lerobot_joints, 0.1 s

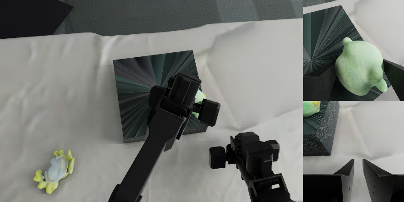R joints 6 106 34 34 4 3, 413 -222 58, 79 0 -62, 1 -100 1, 14. L joints -33 141 121 -30 2 -9, 526 -97 119, 52 -38 -77, -45 -88 13, 69. Camera 204 46 944, 37 -4 -93, -11 -99 0
{"right_j1.pos": 5.7, "right_j2.pos": 106.2, "right_j3.pos": 34.1, "right_j4.pos": 33.8, "right_j5.pos": 4.3, "right_j6.pos": 2.8, "right_grip.pos": 16, "left_j1.pos": -32.8, "left_j2.pos": 141.4, "left_j3.pos": 120.8, "left_j4.pos": -29.8, "left_j5.pos": 2.4, "left_j6.pos": -9.4, "left_grip.pos": 80}

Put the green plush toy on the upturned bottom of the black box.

{"right_j1.pos": 5.7, "right_j2.pos": 106.2, "right_j3.pos": 34.1, "right_j4.pos": 33.8, "right_j5.pos": 4.3, "right_j6.pos": 2.8, "right_grip.pos": 16, "left_j1.pos": -32.7, "left_j2.pos": 141.6, "left_j3.pos": 120.1, "left_j4.pos": -28.7, "left_j5.pos": 2.6, "left_j6.pos": -9.3, "left_grip.pos": 76}
